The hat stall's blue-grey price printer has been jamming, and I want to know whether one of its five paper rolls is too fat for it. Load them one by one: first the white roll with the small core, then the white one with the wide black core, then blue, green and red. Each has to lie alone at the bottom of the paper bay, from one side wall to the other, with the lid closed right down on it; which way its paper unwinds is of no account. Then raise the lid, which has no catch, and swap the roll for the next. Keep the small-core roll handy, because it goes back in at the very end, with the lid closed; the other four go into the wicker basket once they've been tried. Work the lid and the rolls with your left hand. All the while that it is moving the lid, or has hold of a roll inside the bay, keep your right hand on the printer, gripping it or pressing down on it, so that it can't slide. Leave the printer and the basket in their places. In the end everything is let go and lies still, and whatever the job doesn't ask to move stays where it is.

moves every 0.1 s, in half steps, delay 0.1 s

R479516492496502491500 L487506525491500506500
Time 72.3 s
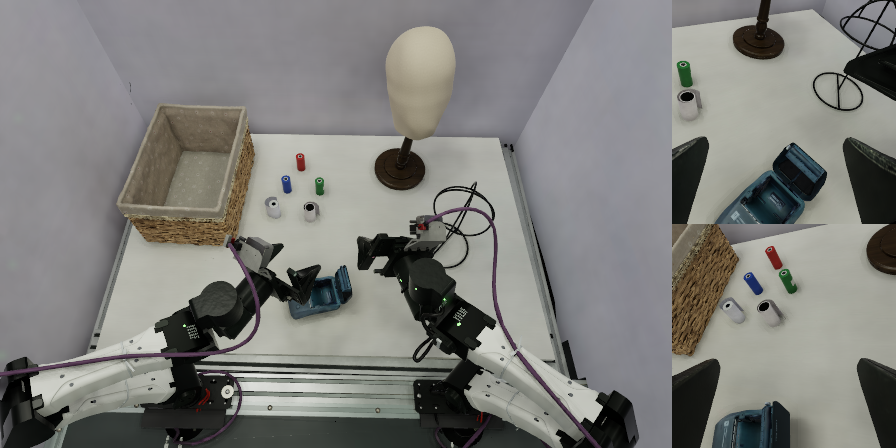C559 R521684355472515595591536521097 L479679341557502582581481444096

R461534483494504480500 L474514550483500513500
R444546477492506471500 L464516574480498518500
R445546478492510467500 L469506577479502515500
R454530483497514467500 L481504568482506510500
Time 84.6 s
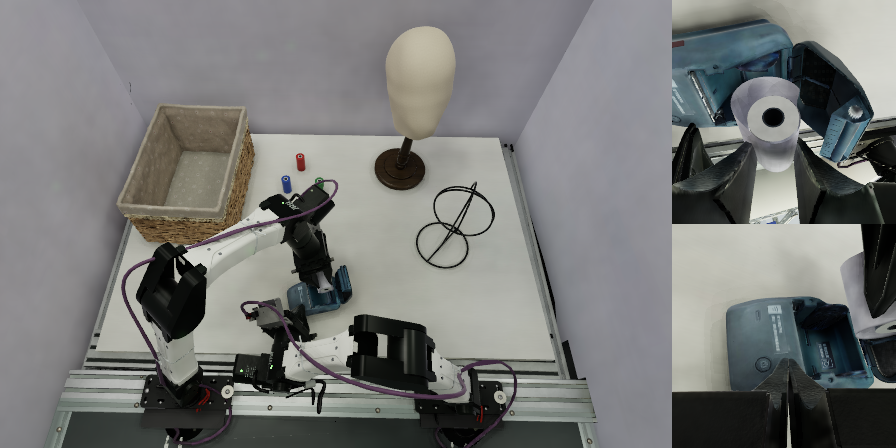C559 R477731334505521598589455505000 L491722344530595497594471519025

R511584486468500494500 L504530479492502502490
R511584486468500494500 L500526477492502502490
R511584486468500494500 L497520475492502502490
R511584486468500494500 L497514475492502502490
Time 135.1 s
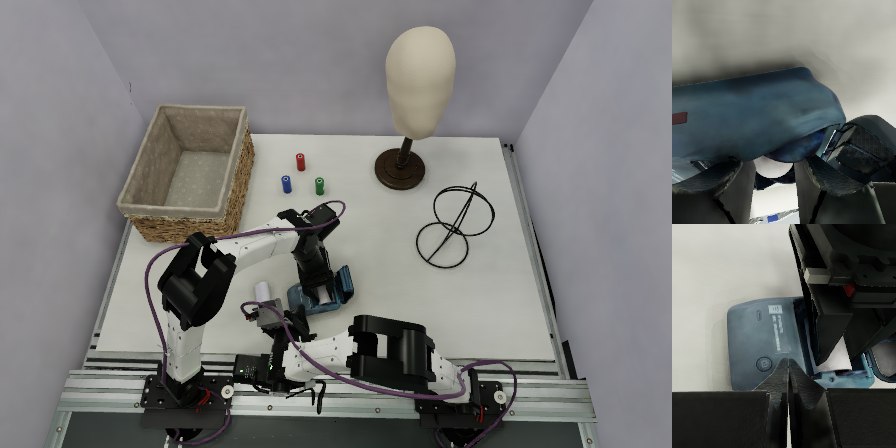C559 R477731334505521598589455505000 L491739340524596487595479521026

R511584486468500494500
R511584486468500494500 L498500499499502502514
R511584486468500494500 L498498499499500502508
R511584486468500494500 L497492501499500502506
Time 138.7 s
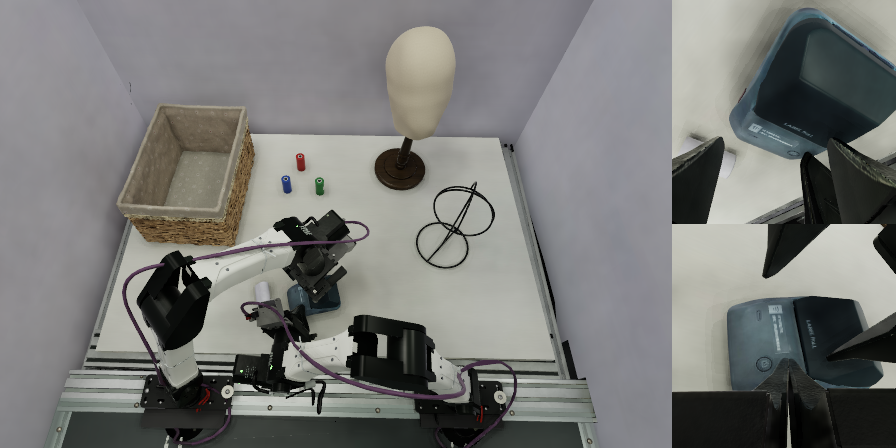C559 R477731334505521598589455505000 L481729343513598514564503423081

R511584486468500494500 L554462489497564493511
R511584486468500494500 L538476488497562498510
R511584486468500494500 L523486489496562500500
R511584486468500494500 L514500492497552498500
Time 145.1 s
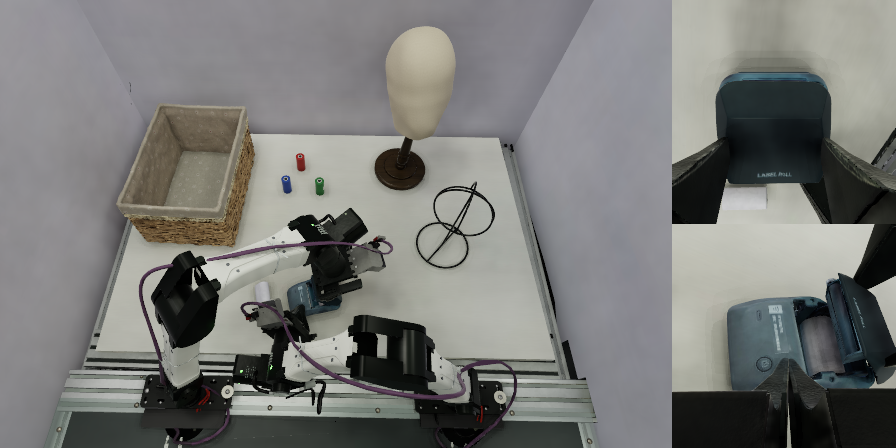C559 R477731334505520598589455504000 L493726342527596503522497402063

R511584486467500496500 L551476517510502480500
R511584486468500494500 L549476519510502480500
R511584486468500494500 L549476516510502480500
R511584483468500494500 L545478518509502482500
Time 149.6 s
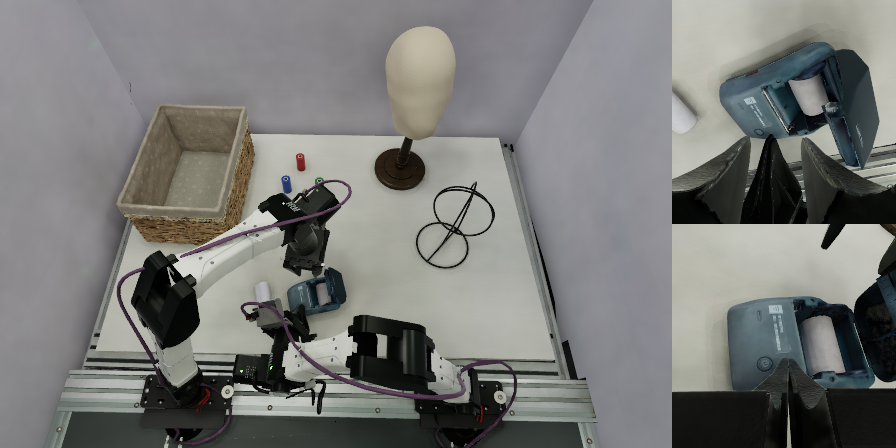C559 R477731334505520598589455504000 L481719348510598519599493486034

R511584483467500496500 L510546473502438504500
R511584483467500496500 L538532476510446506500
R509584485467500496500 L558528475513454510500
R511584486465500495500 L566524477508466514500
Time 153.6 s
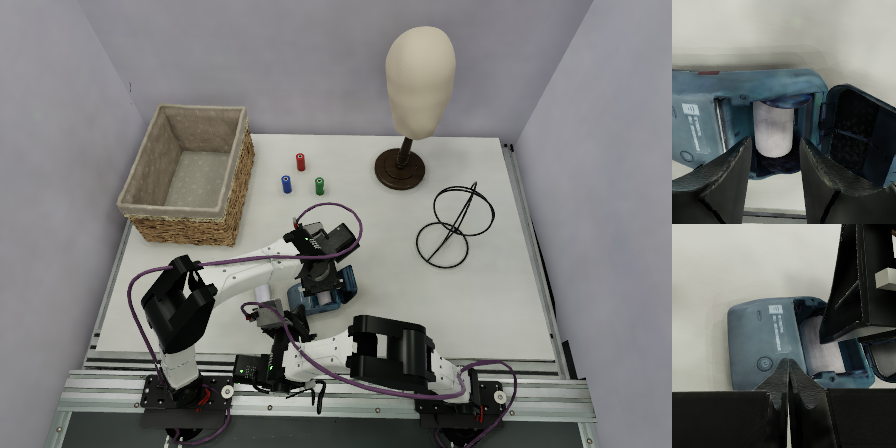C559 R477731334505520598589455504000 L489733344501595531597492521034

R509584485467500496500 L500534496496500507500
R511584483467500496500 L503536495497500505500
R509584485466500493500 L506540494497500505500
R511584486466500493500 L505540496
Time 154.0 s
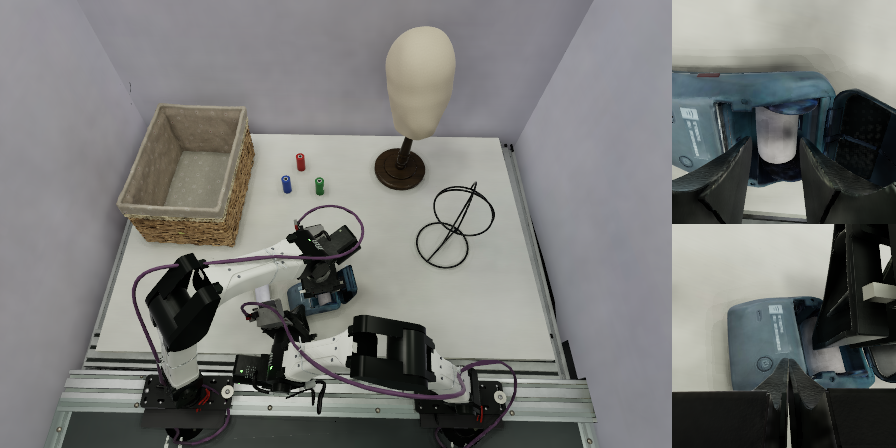C559 R477731334505520598589455504000 L489735343499595530597494522034

R511584486467500496500 L506536499
R509584485467500496500 L504528500
R511584483466500493500 L503526502
R509584485466500493500 L504524500
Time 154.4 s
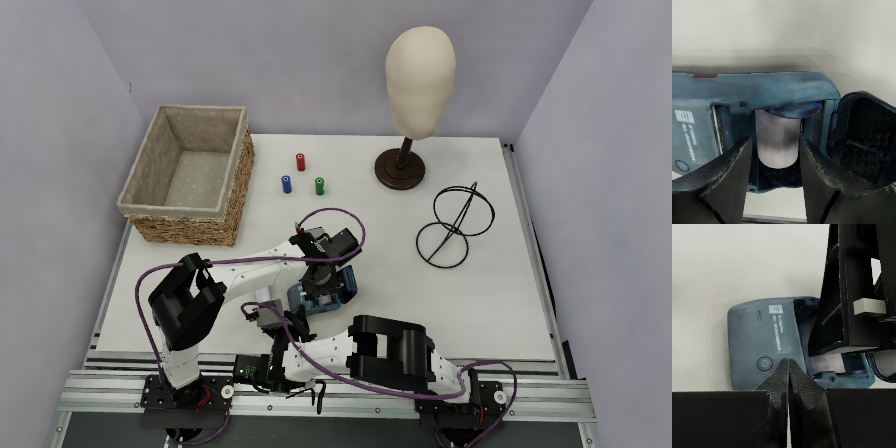C559 R477731334505520598589455504000 L489736343499596529597494522034

R511584486467500496500 L504524500
R509584485467500496500 L502522501
R509584485467500496500 L502514501
R509584485466500493500 L501506503
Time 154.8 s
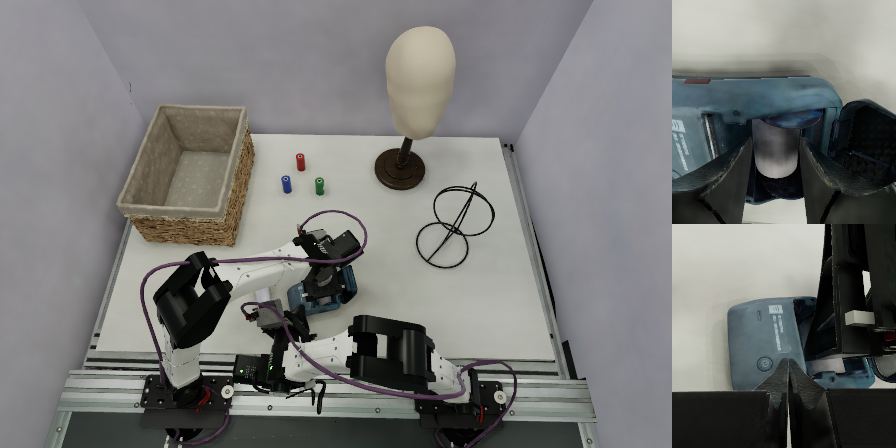C559 R477731334505520598589455504000 L490739343498596529598495521034

R511584486467500496500
R511584486468500494500
R509584485467500496500
R509584485467500496500
R511584486467500496500 L497500498499500502476
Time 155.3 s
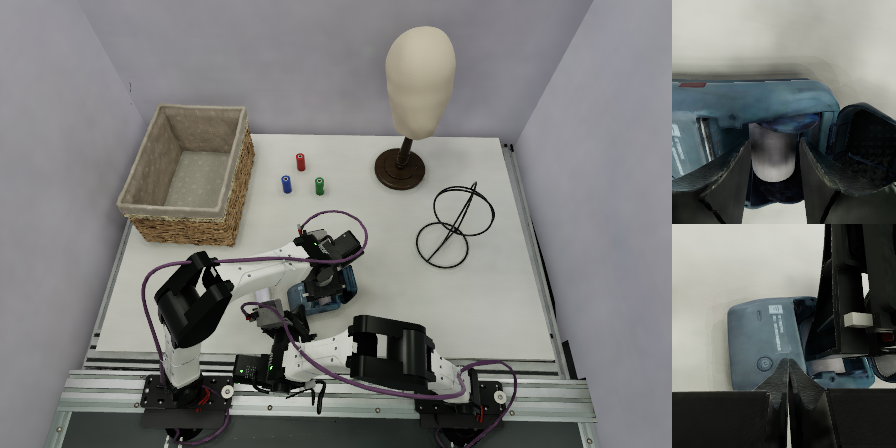C559 R477731334505520598589455504000 L490739343498596529598495521034

R511584486466500493500 L497500498499500502476
R509584485465500495500 L498500499500500500483
R511584483467500496500 L498498499500500500485
R511584483468500494500 L498498499500500500485
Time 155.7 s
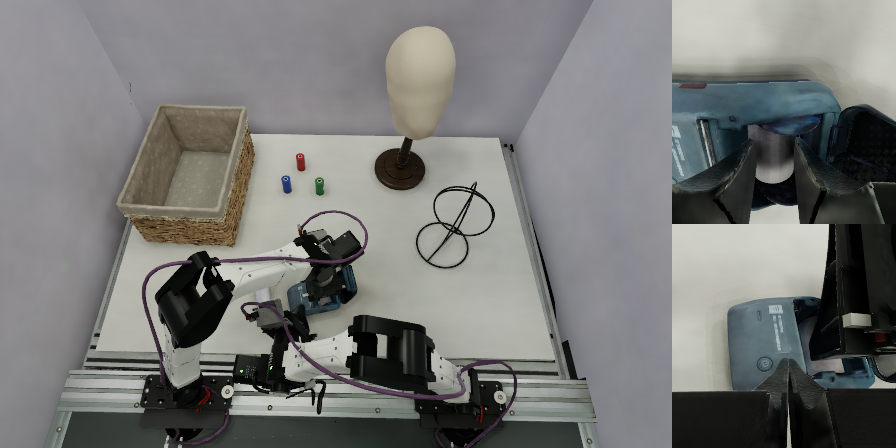C559 R477731334505520598589455504000 L490740343498596529598496522025

R509584485467500496500 L498498499500500500485
R511584486465500495500 L496468500
R511584486466500493500 L494440499
R509584485465500495500 L487402499
R511584483467500496500 L486364501
R511584486466500493500 L473338521503498499490
R509584485466500493500 L456328536502496504490
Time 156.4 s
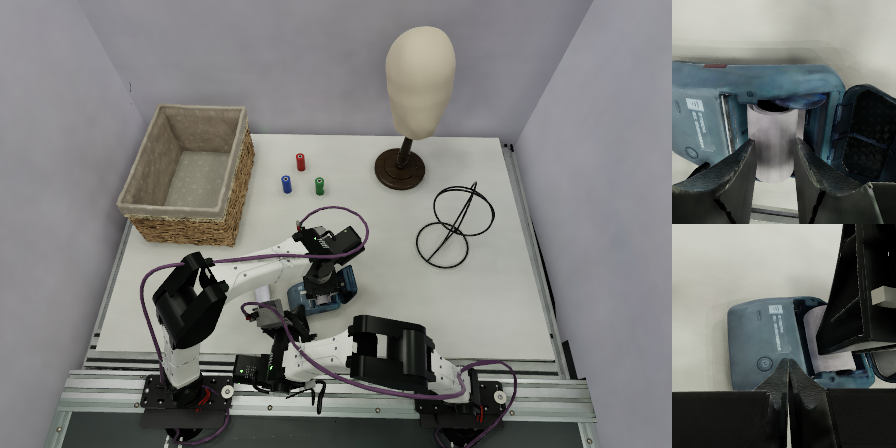C559 R477731334505520598589455504000 L488732342495596527598499522025

R511584486467500496500 L438354551502496508490
R509584485467500496500 L419388551499496513490
R509584485467500496500 L413422542498500515490
R509584485466500493500 L418432541497504512490
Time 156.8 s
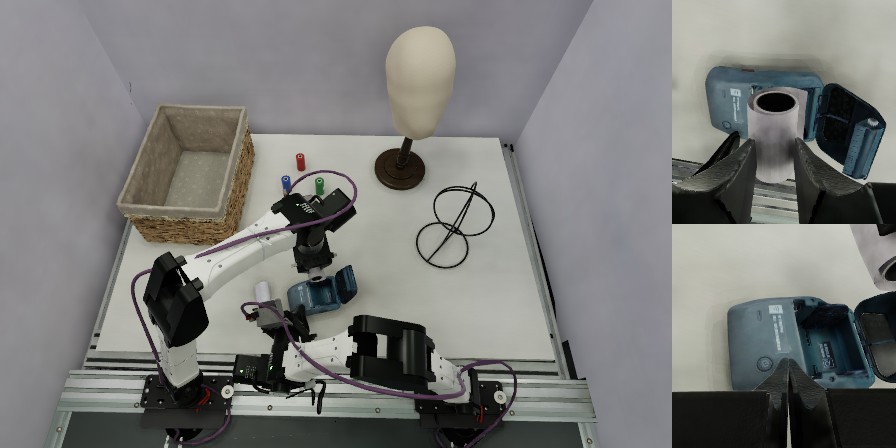C559 R477731334505520598589455504000 L481711351492595529596500527025

R509584485466500493500 L425436545501506510490
R509584485467500496500 L431436551503506507490
R509584485467500496500 L431438554504506505490
R509584485467500496500 L431442554505506503490
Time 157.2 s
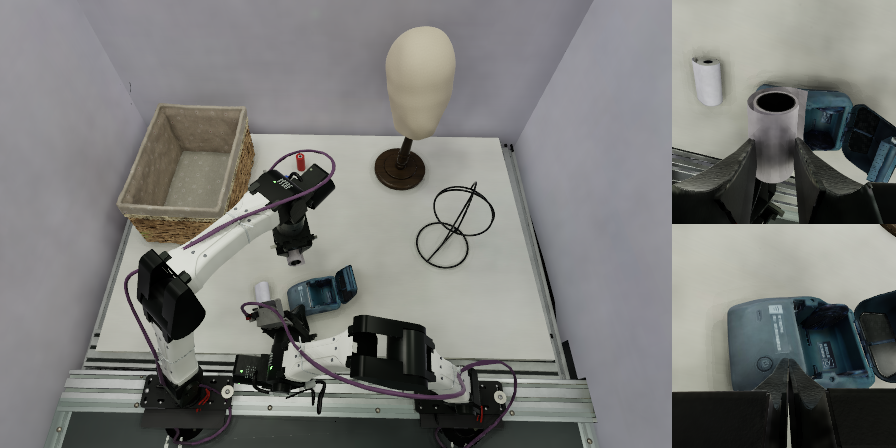C559 R477731334505520598589455504000 L471705358488595528596504527025

R511584486465500495500 L431446554505506503490
R511584486465500495500 L431448554505508503490
R509584485468500494500 L433448555507508504490
R511584483467500496500 L432448557508510503490
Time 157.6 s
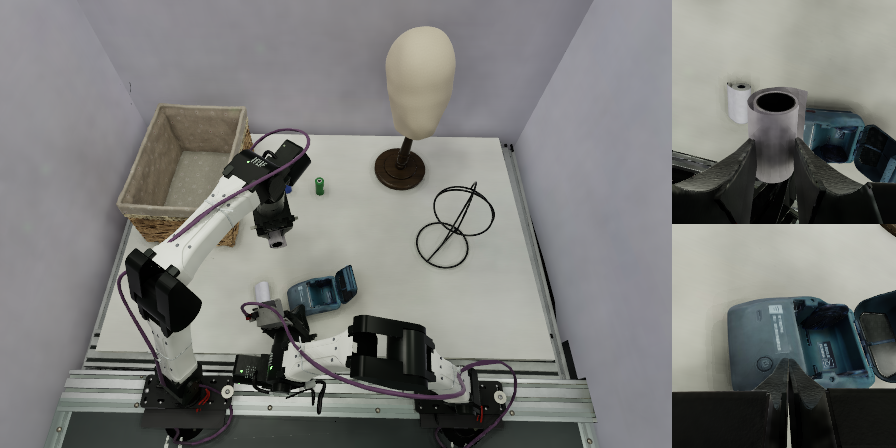C559 R477731334505520598589455504000 L460698367487594531596504528025

R509584485465500495500 L430450556508510503490
R511584486465500495500 L429452555509510501490
R511584486467500496500 L430454556507510500490
R511584483466500493500 L431456554508510498490
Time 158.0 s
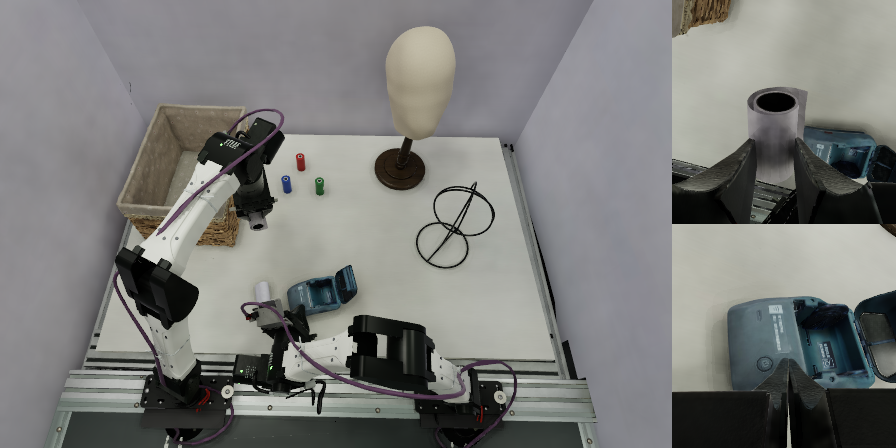C559 R477731334505520598589455504000 L450693374485593533596505528025

R509584485466500493500 L435458556508512498490
R509584485467500496500 L436462554509512496490
R509584485467500496500 L438466555510514495490
R509584485467500496500 L438470558511514493490
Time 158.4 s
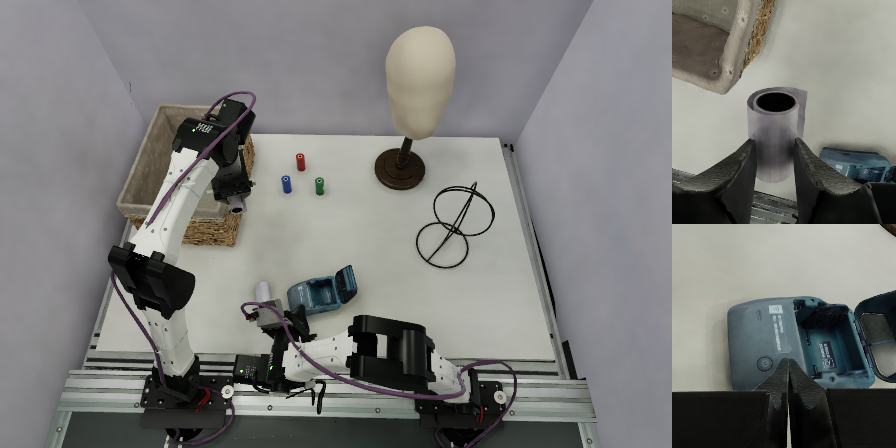C559 R477731334505520598589455504000 L437688383484592537596506527025

R511584486465500495500 L441476562511514493490
R511584486466500493500 L443478570514514492490
R509584485467500496500 L445486574517516492490
R511584483467500496500 L447490578517516492490
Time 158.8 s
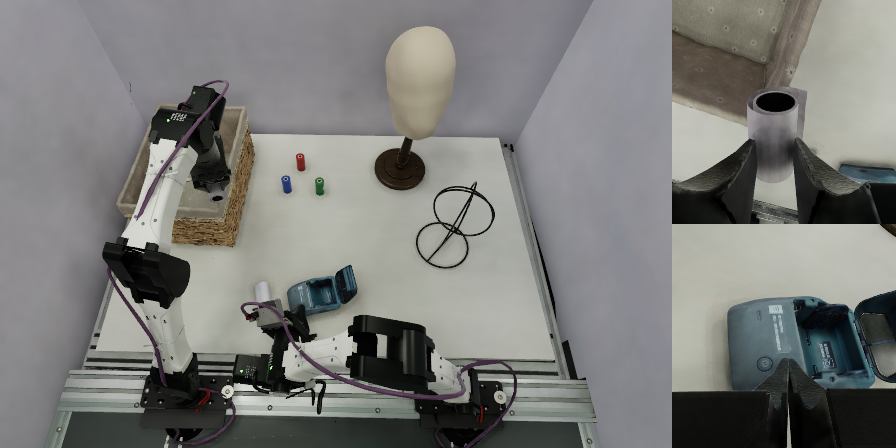C559 R477731334505520598589455504000 L425688391485591538596506526024

R509584485465500495500 L448494581520516491490
R511584486466500493500 L451496587521516492490
R511584486467500496500 L454504587521516492490
R511584483467500496500 L454504589523516493490
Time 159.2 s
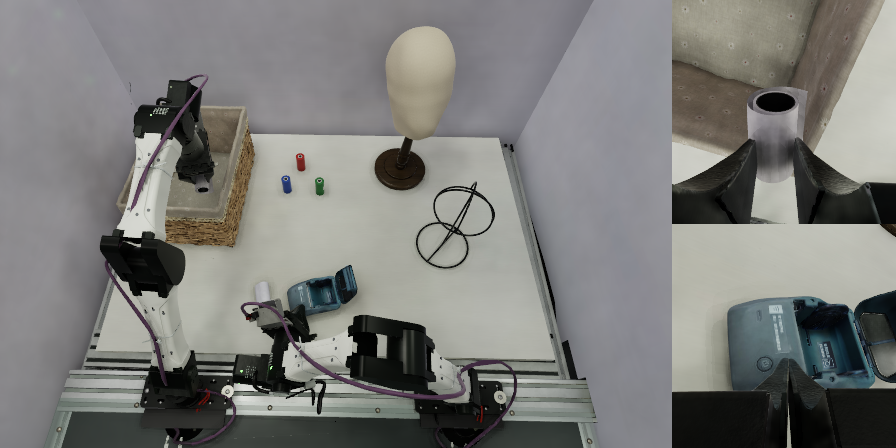C559 R477731334505520598589455504000 L417691398486591539597504524024

R511584483465500495500 L456508590526514492490
R509584485466500493500 L457510593526514492490
R511584486468500494500 L459514592525514494490
R509584485467500496500 L459522592525514494490
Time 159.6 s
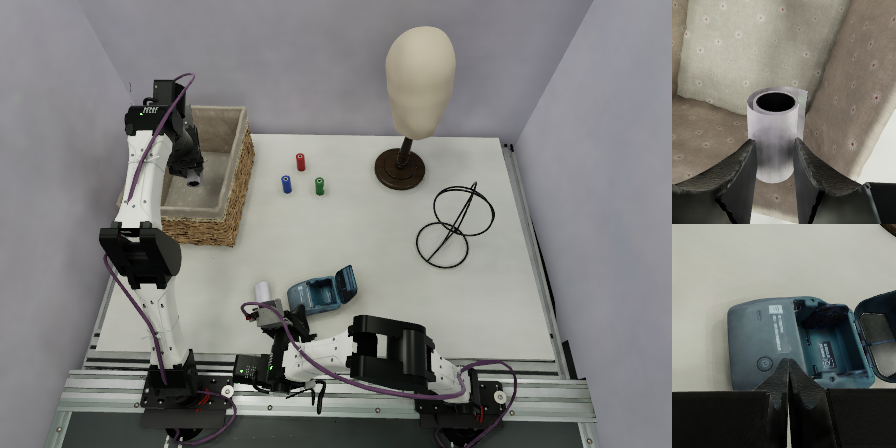C559 R477731334505520598589455504000 L407698408488590543598503521024

R509584485467500496500 L462526592524514496490
R511584486466500493500 L463524590524514496490
R511584486466500493500 L466528589524512496490
R511584486467500496500 L468530590524512496490
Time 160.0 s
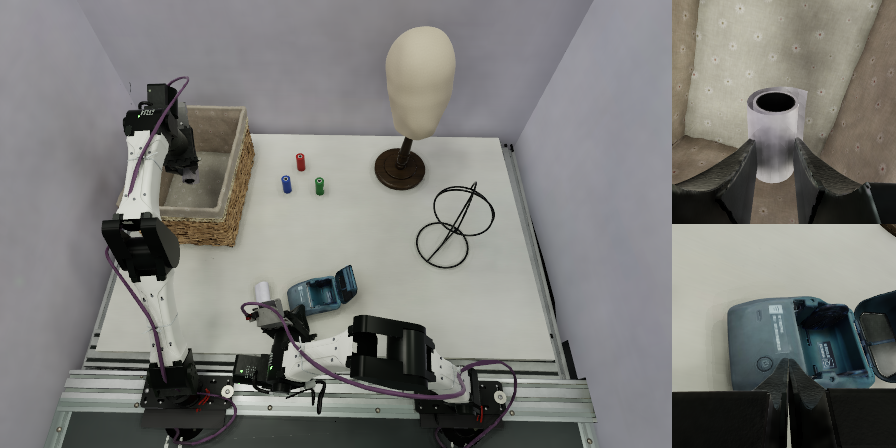C559 R477731334505520598589455504000 L401708417490589544598502519024

R509584485467500496500 L471532585523512498490
R509584485467500496500 L472530584524512499490
R511584483466500493500 L477534575524512499490
R509584485466500493500 L482534564523510500490
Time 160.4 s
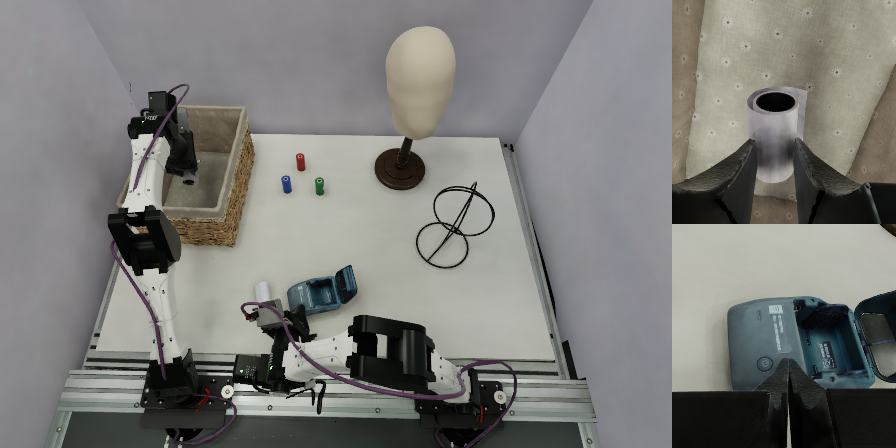C559 R477731334505520598589455504000 L397718423490589545598502517024

R509584485465500495500 L489524552522510499490
R511584486467500496500 L494522541520508498490
R509584485467500496500 L495508542522508499490
R511584483465500495500 L496502537523506498490
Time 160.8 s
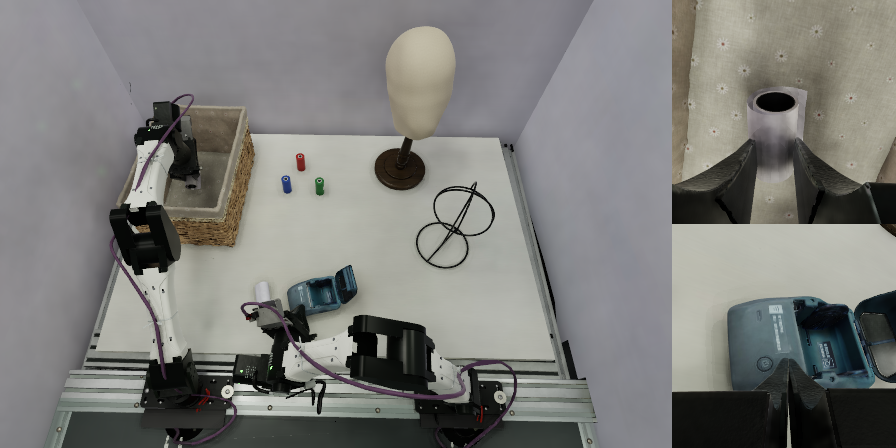C559 R477731334505520598589455504000 L396730426490589545599503516024

R509584485465500495500 L496484537523506498490
R511584486468500494500 L497472538524506499490
R509584485467500496500 L497460538524506499490
R511584483465500495500 L497466536523506498490
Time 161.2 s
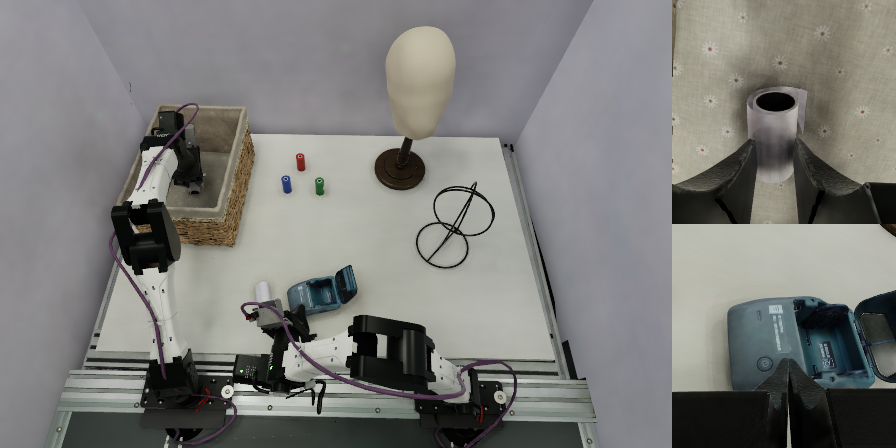C559 R477731334505520598589455504000 L395734426490589545599503515025

R511584486466500493500 L498472534523506498490
R511584486468500494500 L498478534521506496490
R509584485467500496500 L496482533521506496490
R511584483465500495500 L496482533518506497490
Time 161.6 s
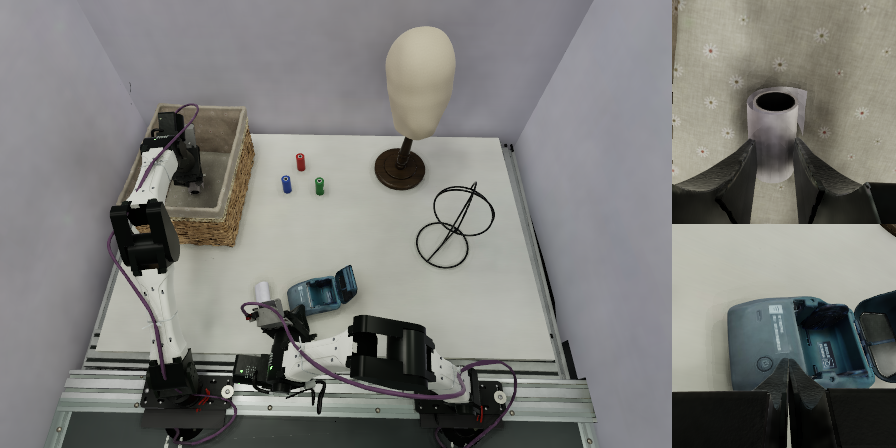C559 R477731334505520598589455504000 L395734426490588547599503515025

R511584486465500495500 L497482531518506497490
R511584486466500493500 L496482533517506496490
R509584485466500493500 L497482531517506496490
R511584483467500496500 L497482531517506496490
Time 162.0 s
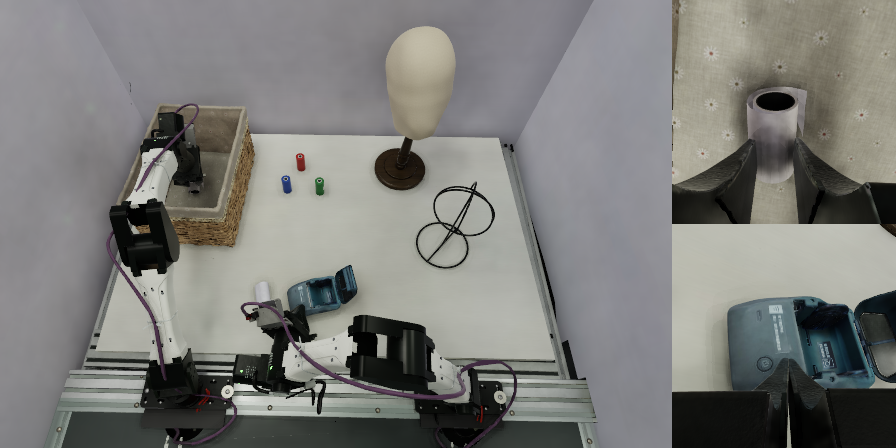C559 R477731334505520598589455504000 L395734427490587548599503515024

R509584485467500496500 L498482527514506497490
R509584485467500496500 L498482522512504496490
R511584486467500496500 L499484516508504498490
R509584485465500495500 L501486510506502499490
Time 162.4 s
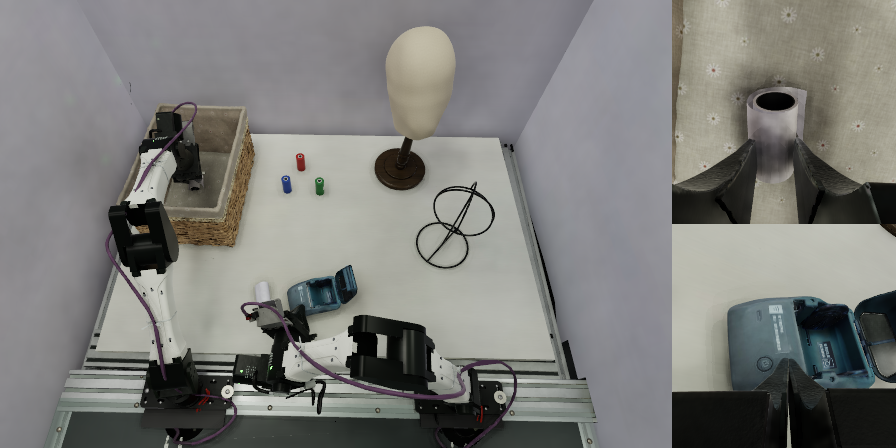C559 R477731334505520598589455504000 L395733430492585552599501514024

R509584485465500495500 L501490506
R509584485465500495500 L502490504
R511584483467500496500 L501490503
R511584483466500493500 L501490503
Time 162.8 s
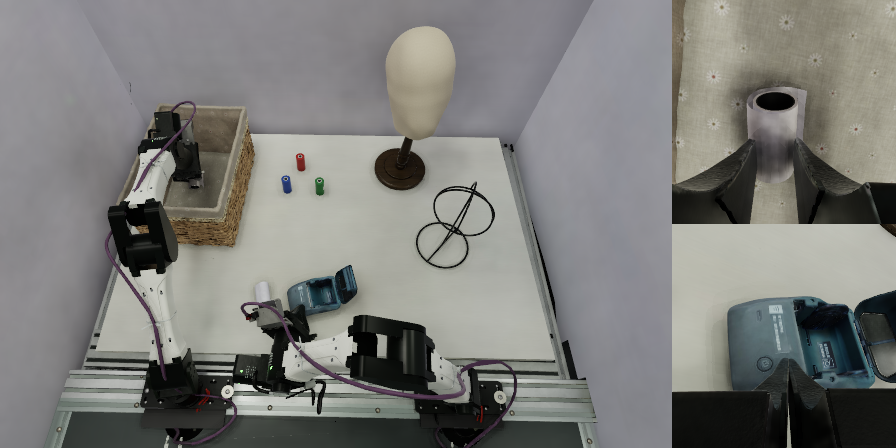C559 R477731334505520598589455504000 L395733430493584553599500513024

R511584483466500493500 L501492503
R511584486465500495500 L501492503
R509584485467500496500 L502492501
R509584485467500496500 L501494498
R511584483466500493500 L501498498
R511584486465500495500
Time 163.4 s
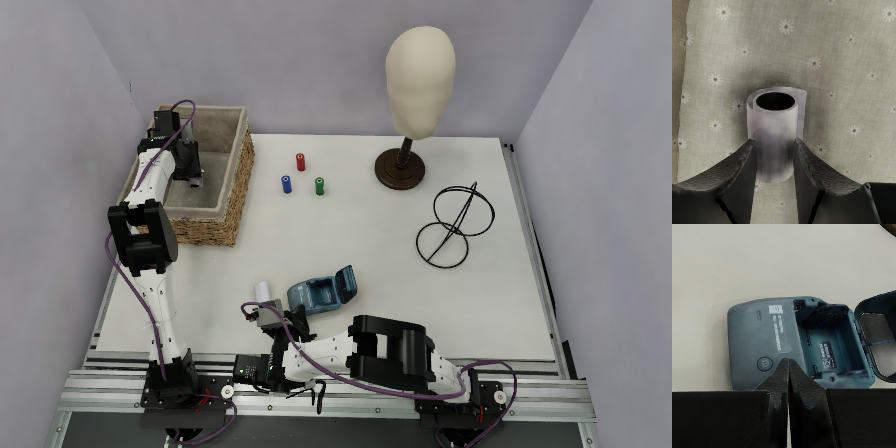C559 R477731334505520598589455504000 L395732431493584554599500513024

R511584486465500495500
R511584486467500496500
R511584483466500493500
R511584483466500493500 L501498498500500500514
R509584485465500495500
R509584485467500496500 L501498498500500500515
R509584485467500496500
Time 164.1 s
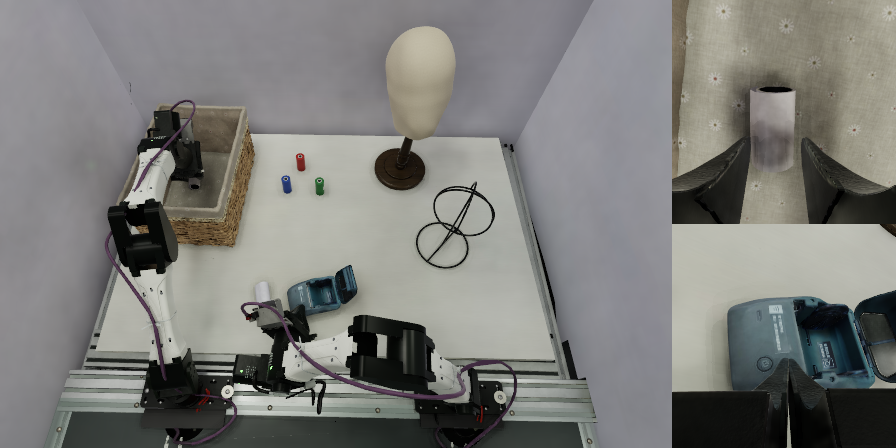C559 R477731334505520598589455504000 L395732431493584554599500513037

R509584485467500496500 L501492498
R511584486466500493500 L501486498
R511584486466500493500 L501450498
R509584485465500495500 L502414501
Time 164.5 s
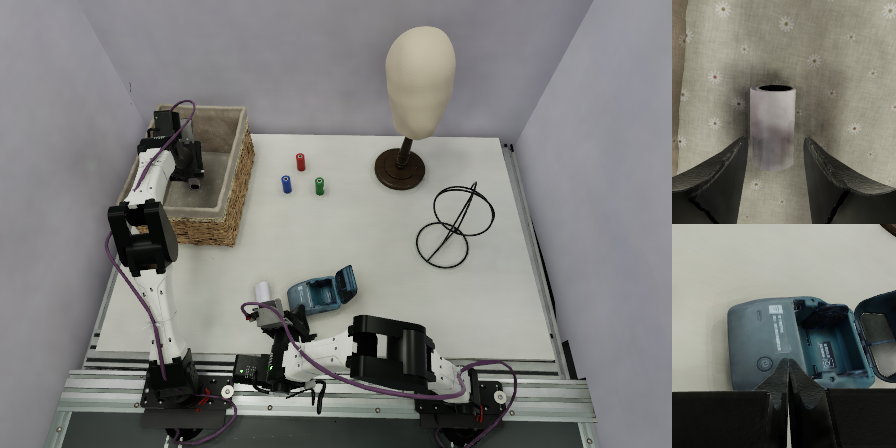C559 R477731334505520598589455504000 L395731430493584553599500513040

R509584485465500495500 L517380499515504502500
R511584483466500493500 L532376489521506504500
R511584483465500495500 L563400471518510504500
R509584485467500496500 L587384476527512505500
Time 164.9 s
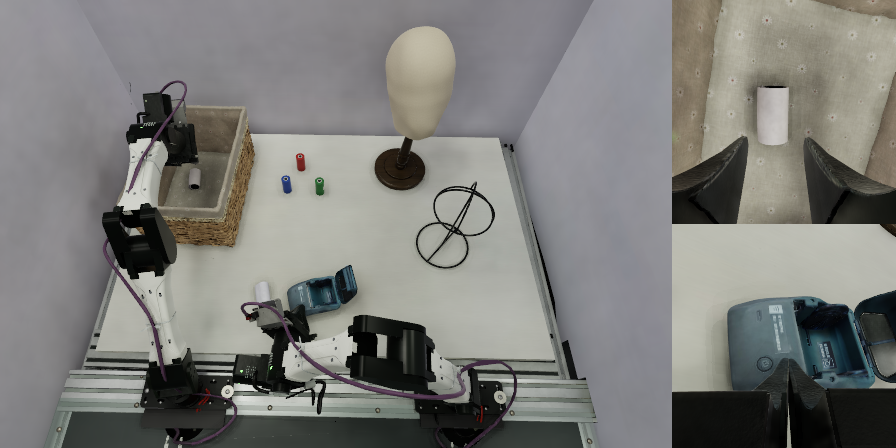C559 R477731334505520598589455504000 L398713430493580560599500511040

R509584485467500496500 L603372489534512507500
R509584485467500496500 L610372493536510506500
R509584485465500495500 L598394497535506505505
R511584486466500493500 L583422495528502503505
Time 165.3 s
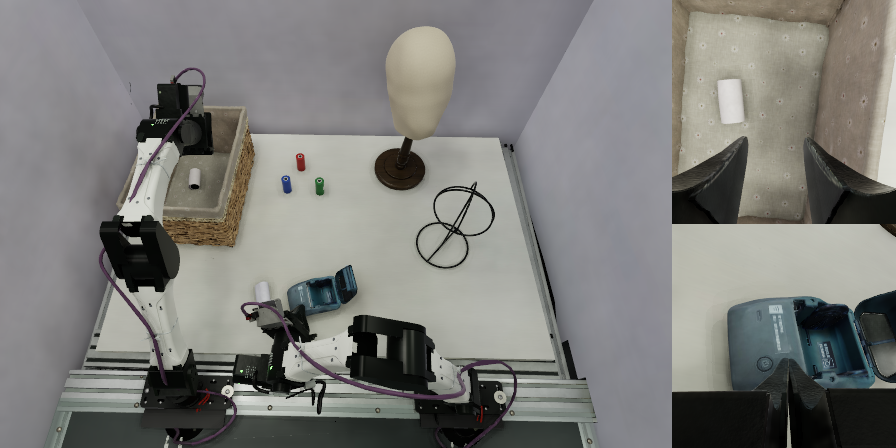C559 R477731334505520598589455504000 L416694427497569572600503502041

R511584486466500493500 L571448495525500501507
R511584483465500495500 L569456498523498500500
R511584483466500493500 L570466496525498501507
R511584483465500495500 L577466498528500501505
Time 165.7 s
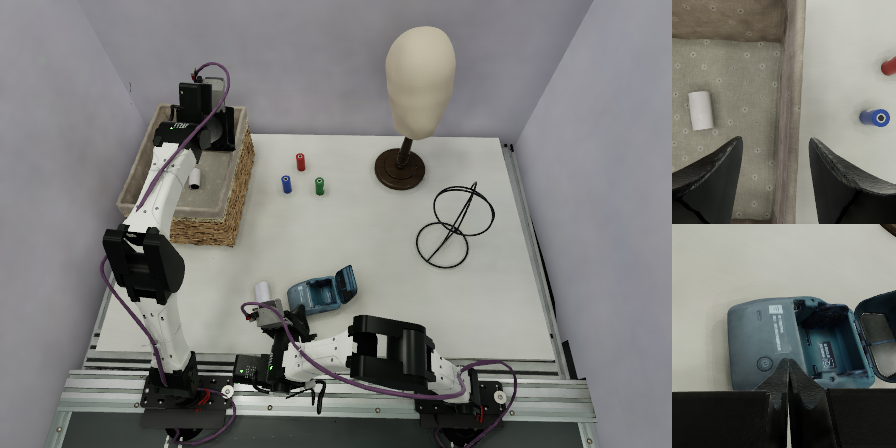C559 R477731334505520598589455504000 L428688425499563578600504498048

R509584485467500496500 L582480497531502500507
R509584485467500496500 L583490499533502497505
R509584485467500496500 L571512504535502496507
R511584486466500493500 L560526509536502494505
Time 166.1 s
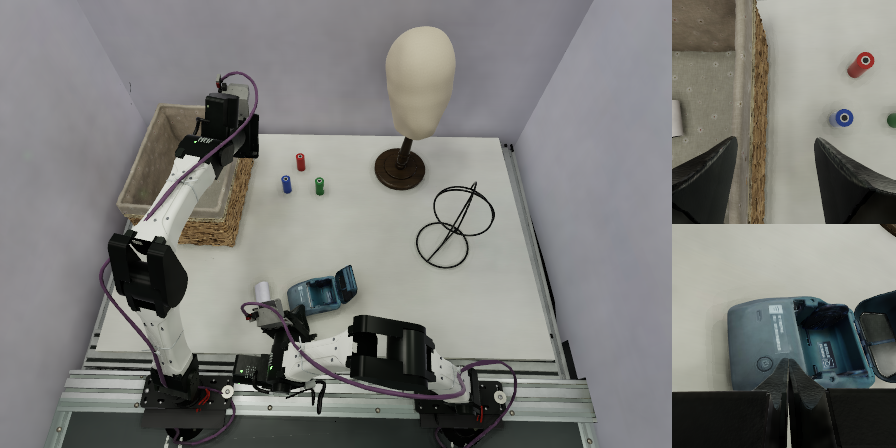C559 R477731334505520598589455504000 L441689422502557582600506494056

R511584486465500495500 L551538513536502494506
R511584486465500495500 L546540517537502493500
R511584483466500493500 L541540518539502491505
R511584483466500493500 L537538516539502491500
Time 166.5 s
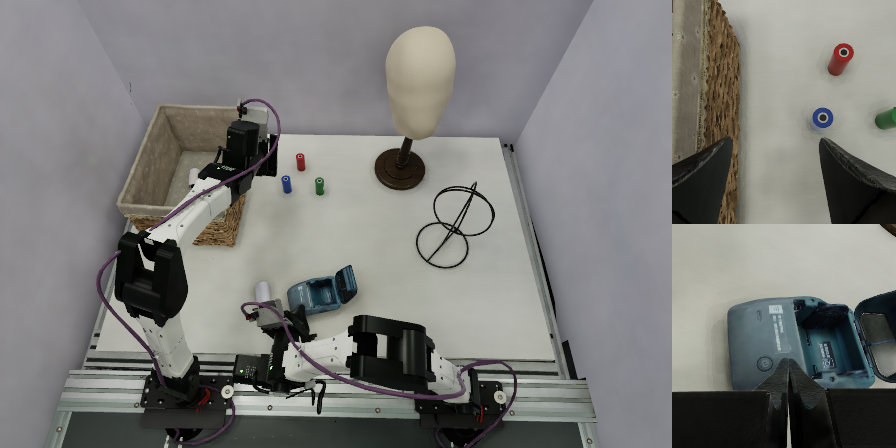C559 R477731334505520598589455504000 L450703421506549587599506490062

R509584485465500495500 L531538514537502490500
R509584485467500496500 L530542516537504490500
R509584485467500496500 L520524517531502491500
R509584485467500496500 L518536516528502493500
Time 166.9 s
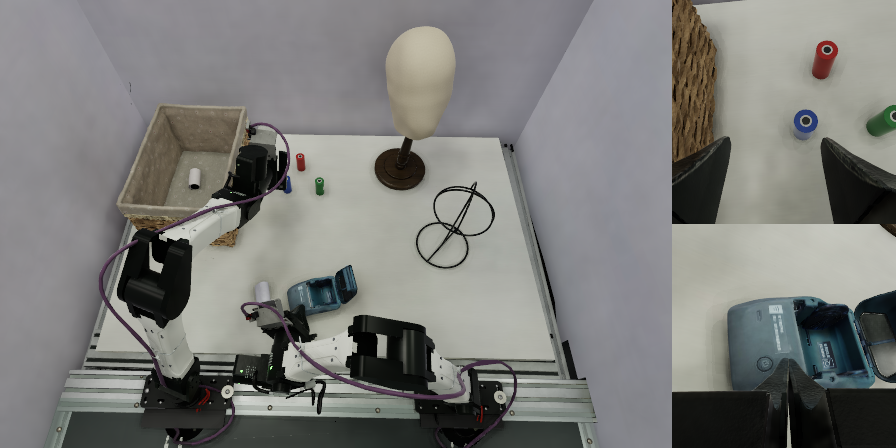C559 R477731334505520598589455504000 L455711420510538592599503488064

R511584486466500493500 L515546514522504495500
R511584486466500493500 L516560508518504497500
R509584485465500495500 L511558505513504498500
R509584485467500496500 L512548503513506498500
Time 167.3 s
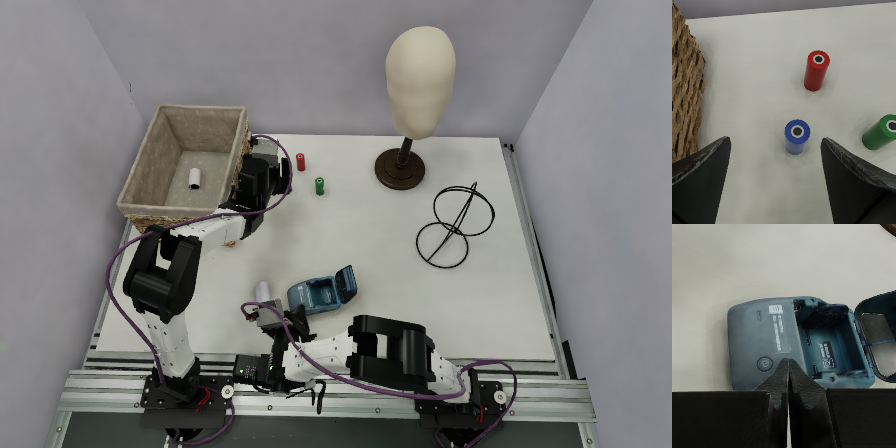C559 R477731334505520598589455504000 L456716422512531594599502487064

R511584483466500493500 L513536501515506498500
R511584483465500495500 L514536499515506498500
R509584485465500495500 L514542497513506498500
R511584486467500496500 L514542497510508499500
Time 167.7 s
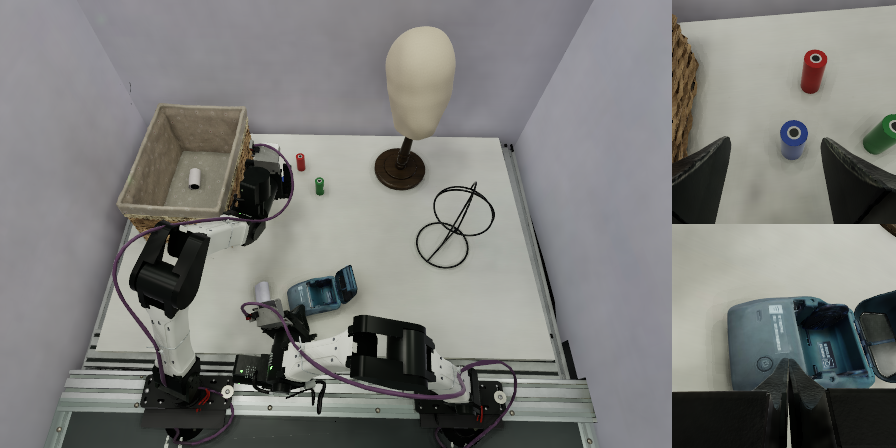C559 R477731334505520598589455504000 L457718422513525596599501486064

R509584485467500496500 L512540496508508498500
R511584483466500493500 L512536496508508498500
R509584485465500495500 L511538493508508498500
R511584486465500495500 L510536492507506500500
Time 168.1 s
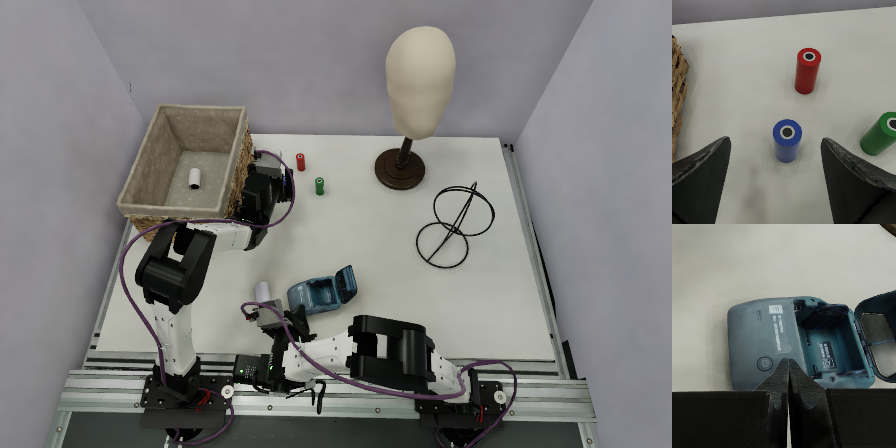C559 R477731334505520598589455504000 L459721423515521597599500484064

R509584485467500496500 L507532493504506500500
R511584483466500493500 L507528493
R511584483465500495500 L505524491
R511584486466500493500 L504528490
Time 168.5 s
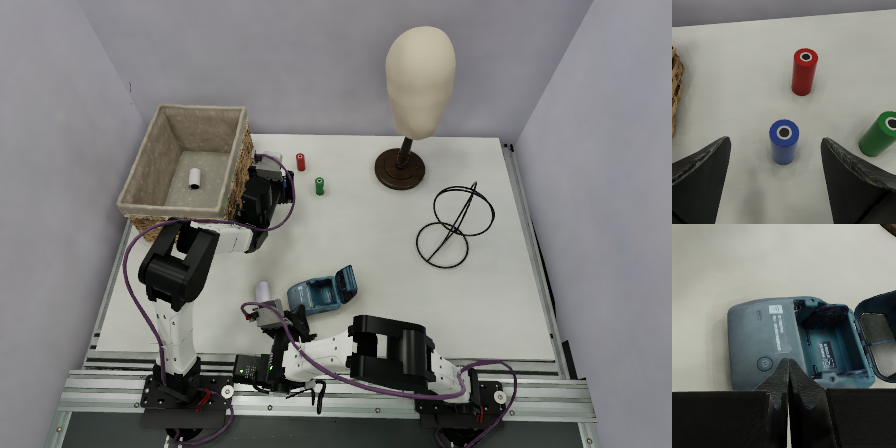C559 R477731334505520598589455504000 L459721423516519597599500484064

R511584486467500496500 L504530490
R509584485467500496500 L504530490
R509584485466500493500 L503520495
R509584485465500495500 L504504498
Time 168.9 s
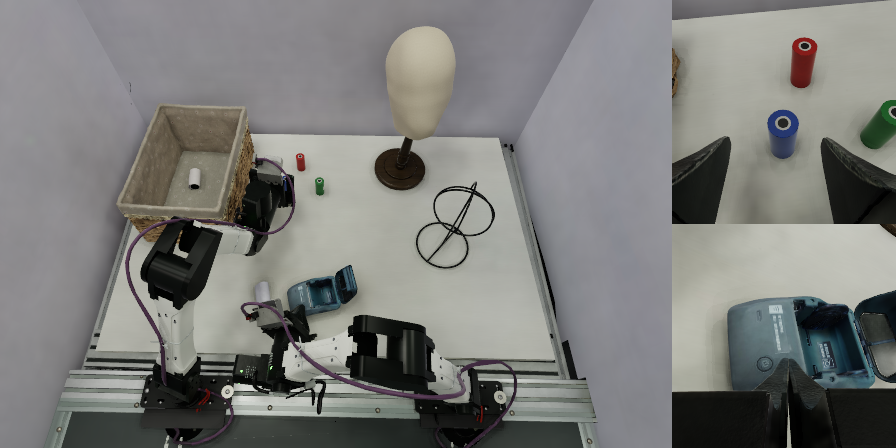C559 R477731334505520598589455504000 L459726421517520596598501482064

R511584486465500495500 L502494501
R509584485467500496500 L499494502
R511584483466500493500
R511584483466500493500
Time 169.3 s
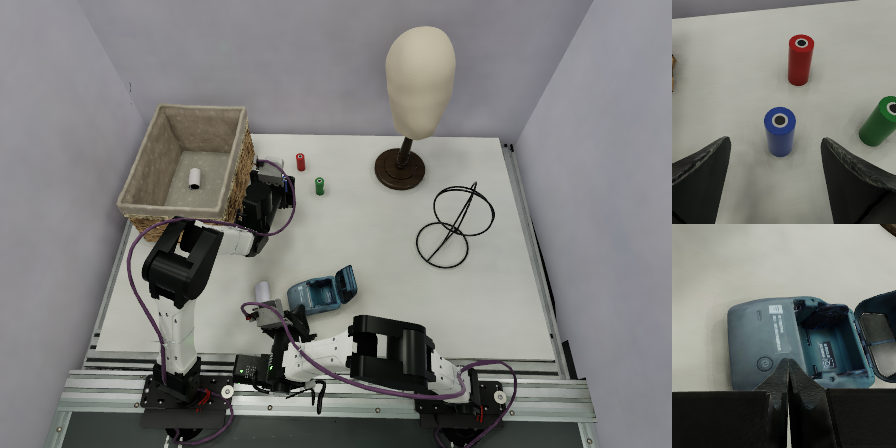C559 R477731334505520598589455504000 L460725421518519597598500481064

R511584486465500495500
R509584485467500496500 L502524508
R509584485467500496500 L506544518
R509584485465500495500 L506548518
R511584486466500493500 L509548524
R511584486466500493500 L509520531
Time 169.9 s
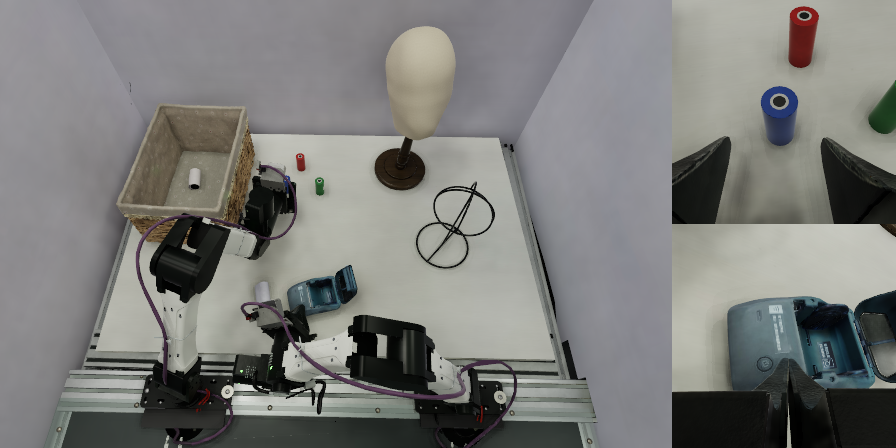C559 R477731334505520598589455504000 L460734421518523596598501481064

R511584483466500493500 L514498539510498495500
R511584483465500495500 L511492535510498495500
R509584485465500495500 L509492531509498496500
R509584485467500496500 L505492529507498497500
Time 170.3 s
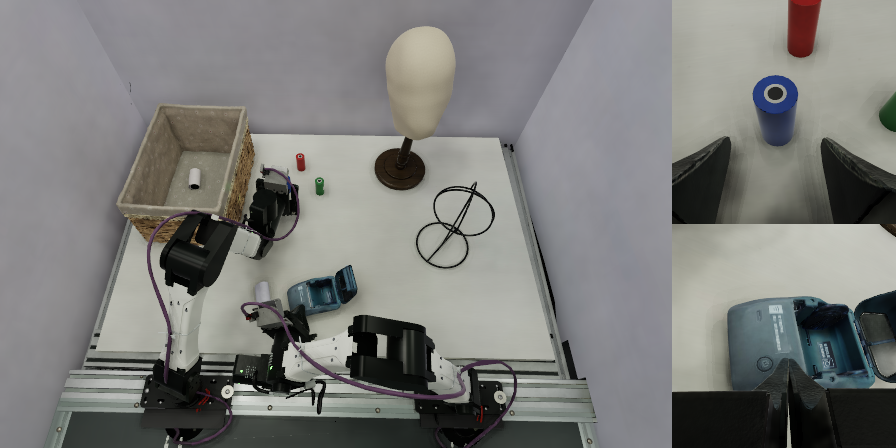C559 R477731334505520598589455504000 L461739424518522596598501481064

R509584485467500496500 L507492530507498497500
R511584483466500493500 L505494529507498497500
R511584486466500493500 L505496529507498497500
R511584486465500495500 L504498528
